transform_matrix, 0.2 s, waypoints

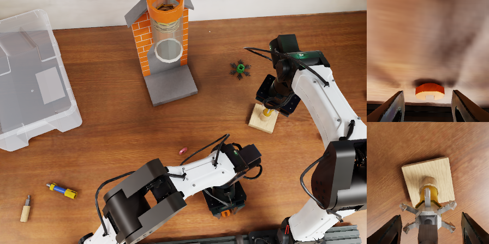R 361 -252 119, 10 -7 -99, -61 -80 0, 53. L 89 -96 17, -49 -10 -87, 21 -98 0, 42. Camera 23 29 893, 37 -3 -93, -8 -100 0
right matrix: 0.789 -0.606 0.099 0.361 -0.602 -0.795 -0.070 -0.252 0.121 -0.005 -0.993 0.119; gripper: 0.053
left matrix: 0.847 0.210 -0.488 0.089 0.183 -0.978 -0.103 -0.096 -0.498 -0.001 -0.867 0.017; gripper: 0.042

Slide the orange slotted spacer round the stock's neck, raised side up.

right matrix: 0.786 -0.611 0.094 0.360 -0.607 -0.792 -0.070 -0.251 0.117 -0.002 -0.993 0.119; gripper: 0.054
left matrix: 0.850 0.211 -0.482 0.091 0.178 -0.977 -0.114 -0.097 -0.495 0.011 -0.869 0.012; gripper: 0.041
